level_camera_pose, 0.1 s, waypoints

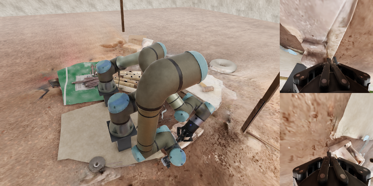R 227 884 518, 18 82 55, -50 -40 77, 0. L 253 843 571, -58 74 -34, 59 11 -80, 0. Camera 732, 0 60 80, 100 0 0
R557721380518582555450460577000 L563711393442574466559511420000

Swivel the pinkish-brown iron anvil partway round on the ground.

R555721382518581556451458577000 L562710394441574467559511420000
